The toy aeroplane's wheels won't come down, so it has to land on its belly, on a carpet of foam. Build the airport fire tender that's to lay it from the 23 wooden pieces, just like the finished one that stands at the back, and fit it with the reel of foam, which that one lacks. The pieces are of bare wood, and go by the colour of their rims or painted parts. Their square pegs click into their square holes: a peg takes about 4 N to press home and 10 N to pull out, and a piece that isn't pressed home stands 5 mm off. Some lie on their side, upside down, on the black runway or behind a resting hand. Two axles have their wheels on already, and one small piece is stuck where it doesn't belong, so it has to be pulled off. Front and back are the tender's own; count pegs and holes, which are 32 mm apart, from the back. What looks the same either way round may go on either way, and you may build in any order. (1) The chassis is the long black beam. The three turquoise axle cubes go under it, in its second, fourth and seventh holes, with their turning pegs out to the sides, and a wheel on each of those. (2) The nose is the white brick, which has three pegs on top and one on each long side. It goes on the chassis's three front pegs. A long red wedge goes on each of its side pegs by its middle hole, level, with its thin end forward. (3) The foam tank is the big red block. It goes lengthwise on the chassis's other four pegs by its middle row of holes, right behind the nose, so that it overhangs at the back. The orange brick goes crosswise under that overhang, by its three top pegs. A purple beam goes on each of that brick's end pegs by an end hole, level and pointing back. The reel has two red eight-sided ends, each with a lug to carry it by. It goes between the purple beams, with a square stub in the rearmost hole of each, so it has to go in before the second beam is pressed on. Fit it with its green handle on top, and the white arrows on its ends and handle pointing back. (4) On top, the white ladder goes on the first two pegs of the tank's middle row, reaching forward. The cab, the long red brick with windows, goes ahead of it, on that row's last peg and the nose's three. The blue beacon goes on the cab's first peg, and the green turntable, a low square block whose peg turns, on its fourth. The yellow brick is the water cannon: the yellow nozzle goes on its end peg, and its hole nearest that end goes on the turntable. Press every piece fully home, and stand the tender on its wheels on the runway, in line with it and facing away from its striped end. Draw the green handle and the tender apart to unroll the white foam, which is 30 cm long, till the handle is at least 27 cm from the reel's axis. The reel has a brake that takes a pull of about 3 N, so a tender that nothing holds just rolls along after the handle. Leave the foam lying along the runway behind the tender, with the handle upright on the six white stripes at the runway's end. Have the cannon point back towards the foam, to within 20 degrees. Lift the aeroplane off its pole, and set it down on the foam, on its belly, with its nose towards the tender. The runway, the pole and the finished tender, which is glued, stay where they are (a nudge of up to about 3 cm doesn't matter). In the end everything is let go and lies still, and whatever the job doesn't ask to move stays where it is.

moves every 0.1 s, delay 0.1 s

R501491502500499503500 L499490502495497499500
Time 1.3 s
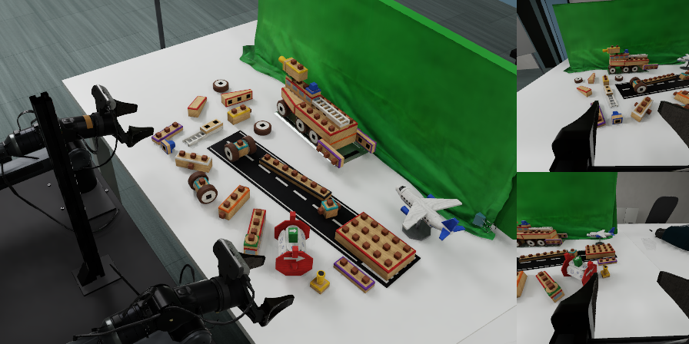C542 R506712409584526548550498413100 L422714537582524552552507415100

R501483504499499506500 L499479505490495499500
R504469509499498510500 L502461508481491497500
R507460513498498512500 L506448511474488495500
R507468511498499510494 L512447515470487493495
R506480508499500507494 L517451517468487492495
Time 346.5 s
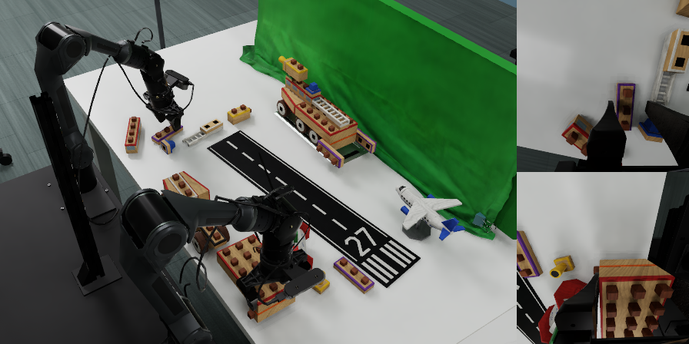C542 R505733414497600499418497443095 L432740565512598513576499435056

L500514500
L500513500
L500513500
L500512500
L499510499
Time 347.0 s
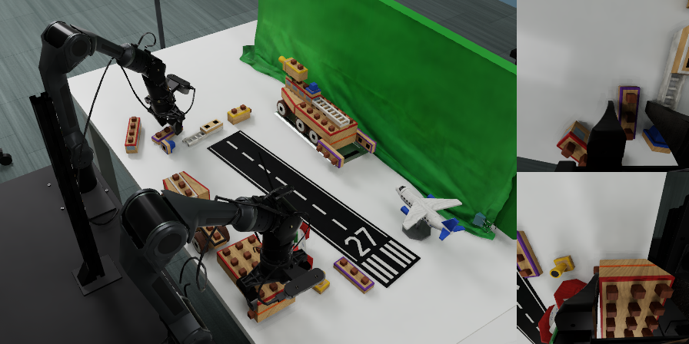C542 R505733414497600499418497443095 L433744566512598513576500435056

L499507498
L499505498499500501460
L499505498499500501460
L499505498499500501460
L499505498499500501470
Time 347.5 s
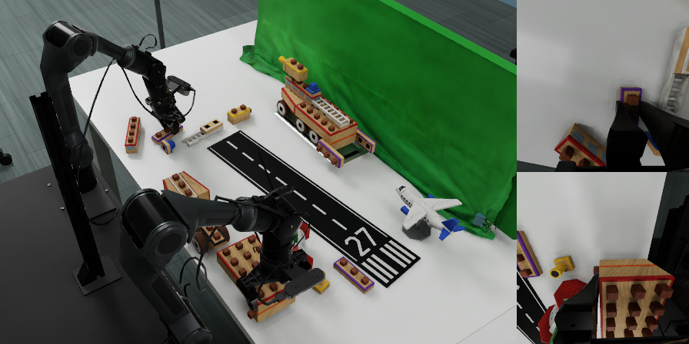C542 R505733414497600499418497443095 L433745566512598513576500435030

L499504498499500501471
L499504499499500501471
L499504499
L499504499
L499503499
L499503499
L499503499
L499503499
L498503499
L498503499
L499503499
L499503499
L499503499
L499503499
L499503499
R500492501502500497490 L499503499
R500483500503500495490 L499503499
R498469499506500491490 L499503499
R496459497508500488490 L499503499
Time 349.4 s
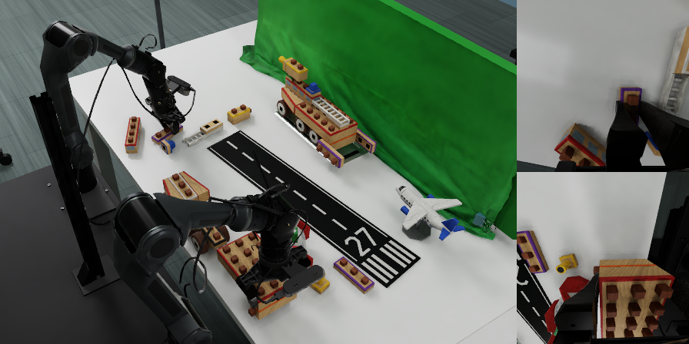C542 R505728414503600503418504443095 L433745566512598513576500435031

R493453500510495485490 L499503499
R491451504511489482490 L499503499
R492456513510479481490 L499492499
R494461521508471481490 L499480499
R498468528506466481490 L505459497501501498490
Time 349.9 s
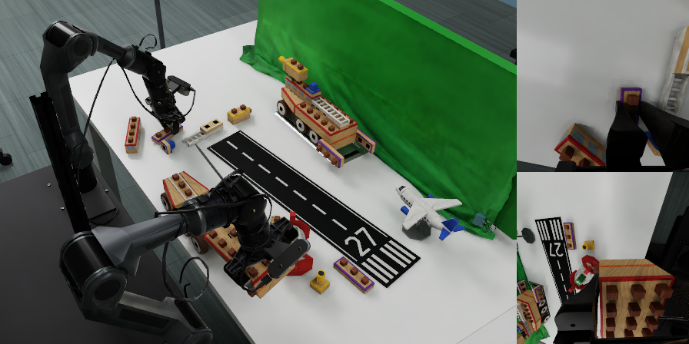C542 R502711415523596518431529434095 L433745566512598513576500435031

R500472533506464481490 L512439497504502495490
R500472536506463480490 L536436490511506486490
R498471538506463479490 L555444481517509479490
R495470538506463477490 L564451470517511473490
R493468538507464476490 L565453465516512469490
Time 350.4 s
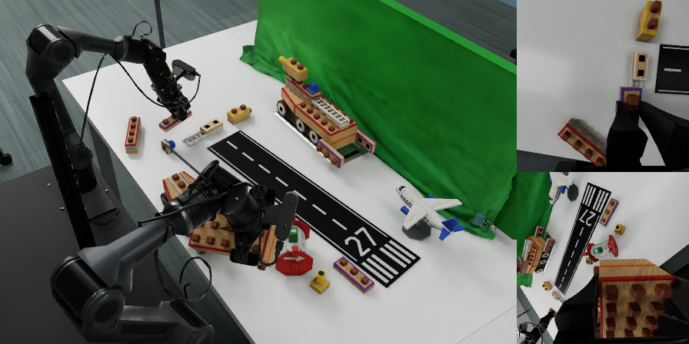C542 R500701427530588538482544412095 L443728562524595521570498429031

R491466538507464475490 L559453456512512467490
R489464537508465475490 L554451451509513467490
R485462535509466474490 L546448446505514467490
R483461534509467474490 L540446442503514467490
R480459532510468473490 L531444438500515467490
